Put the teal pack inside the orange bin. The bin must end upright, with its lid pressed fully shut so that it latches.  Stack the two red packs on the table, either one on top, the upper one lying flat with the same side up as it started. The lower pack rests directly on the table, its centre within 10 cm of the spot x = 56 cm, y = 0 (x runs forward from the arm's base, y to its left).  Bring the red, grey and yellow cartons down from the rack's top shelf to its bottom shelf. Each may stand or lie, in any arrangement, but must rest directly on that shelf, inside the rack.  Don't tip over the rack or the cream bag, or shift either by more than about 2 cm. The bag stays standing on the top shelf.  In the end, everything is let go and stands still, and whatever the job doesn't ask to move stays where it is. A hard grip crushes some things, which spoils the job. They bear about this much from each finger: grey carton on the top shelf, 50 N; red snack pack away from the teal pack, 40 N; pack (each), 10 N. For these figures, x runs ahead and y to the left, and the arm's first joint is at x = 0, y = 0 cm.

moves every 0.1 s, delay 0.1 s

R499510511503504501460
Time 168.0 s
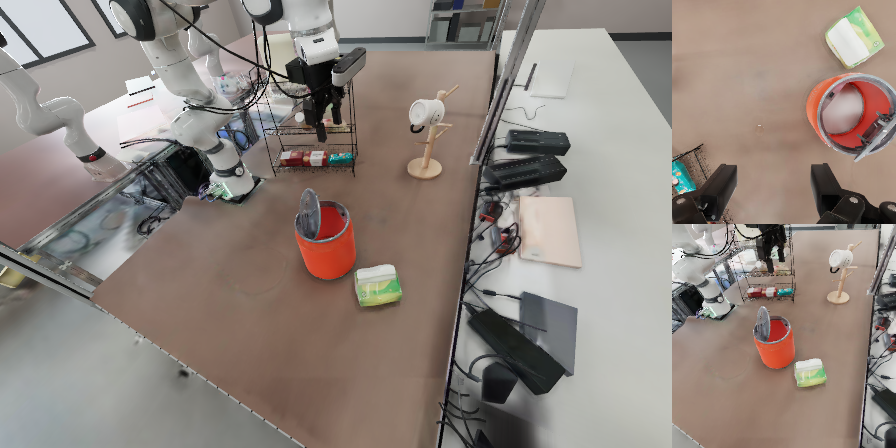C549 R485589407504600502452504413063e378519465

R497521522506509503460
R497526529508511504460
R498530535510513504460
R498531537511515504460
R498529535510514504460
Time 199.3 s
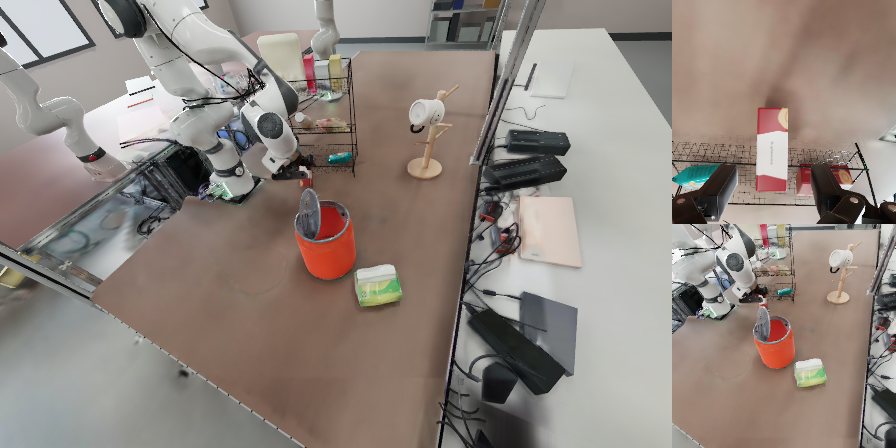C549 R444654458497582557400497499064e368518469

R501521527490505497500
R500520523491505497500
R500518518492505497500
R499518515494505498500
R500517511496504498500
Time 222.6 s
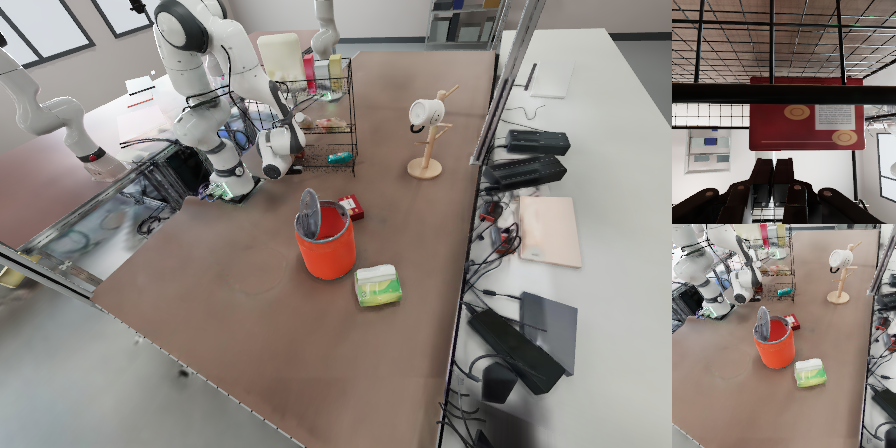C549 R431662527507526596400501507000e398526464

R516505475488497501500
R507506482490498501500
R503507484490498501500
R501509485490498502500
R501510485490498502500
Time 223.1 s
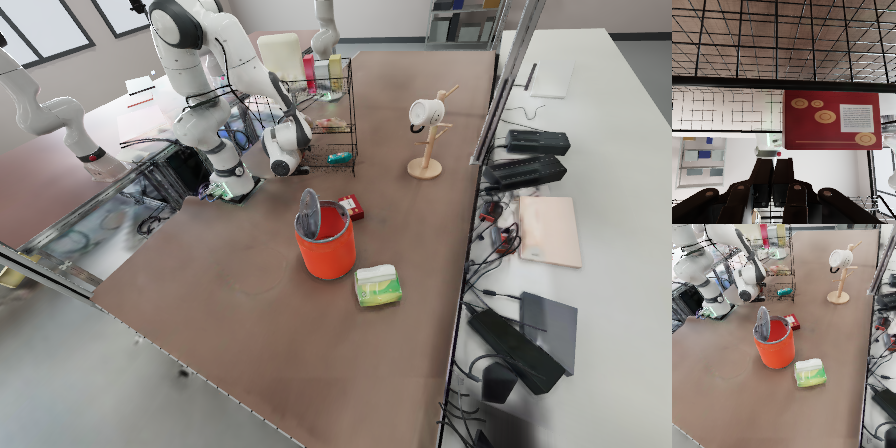C549 R438662521504534594400501504000e396525464

R501509486490499501500
R501508487491499501500
R500508488491499501500
R500508488491499501500
R499507489492499501500
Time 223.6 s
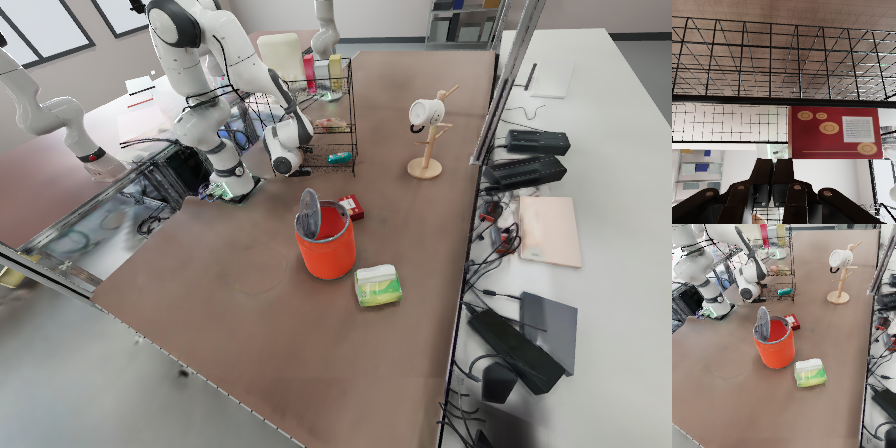C549 R440664517503540592400501503000e395524465

R498506492493499501500
R497504494494499501500
R496504495495499501500
R495504495495499501500
R495504496495499500500
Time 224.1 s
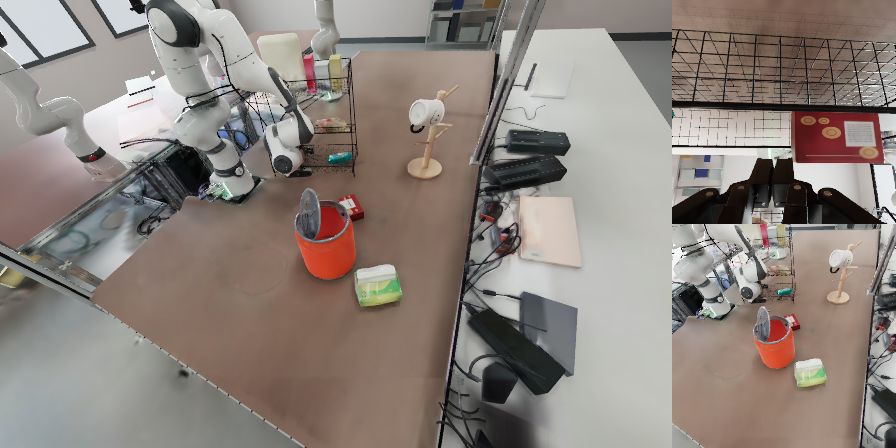C549 R441665515503542591400500503000e394524465

R496502497496499500500
R495501499497499500500
R495500501
R496500501
R497500501
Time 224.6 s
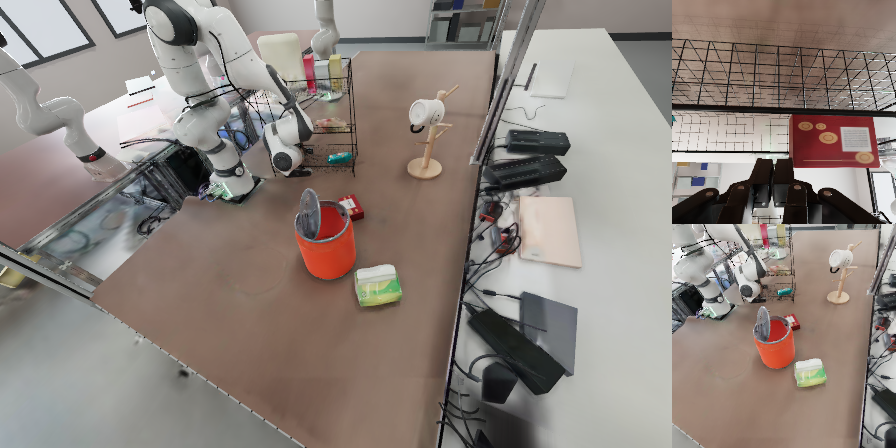C549 R440666514502546589400500502000e392523466

hold
hold
hold
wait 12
R507507508
R513514517502500500500
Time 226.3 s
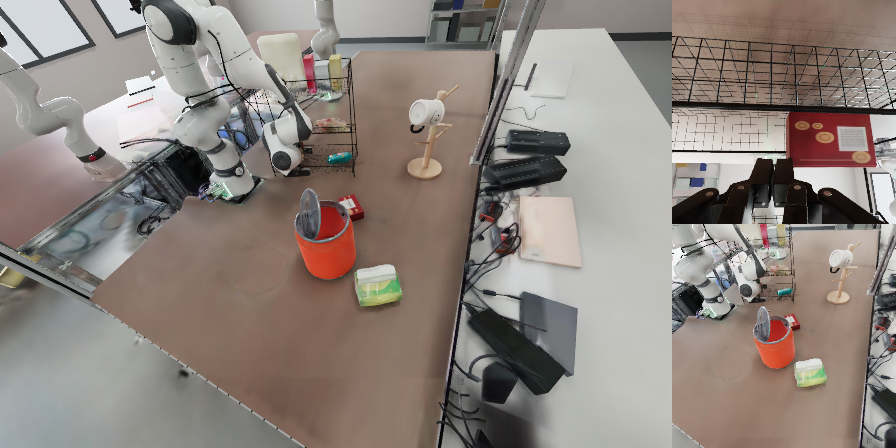C549 R439666515502546589400500502000e392523466

R515519525
R514524530
R510526530
R507525527
R505521522
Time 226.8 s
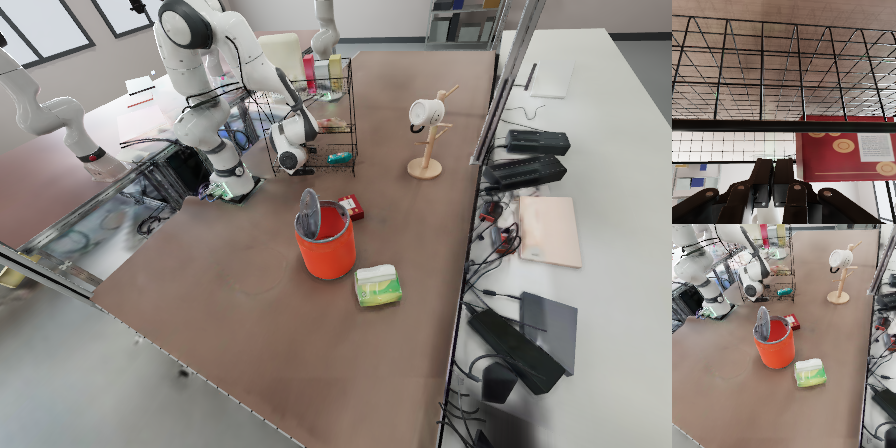C549 R442670523501545589400499502000e399526467

R499516514
R495511508
R493508504
R495506503
R493505503
